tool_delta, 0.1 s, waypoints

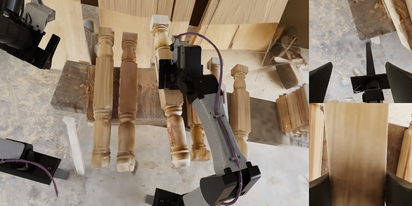R 184 617 375, -9 75 66, 99 0 14, 66. L -254 554 365, 14 89 43, 92 4 -40, 87. Camera 850, 19 90 40, 98 -21 0

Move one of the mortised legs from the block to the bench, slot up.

R484503484503498498459 L501509497503502512500
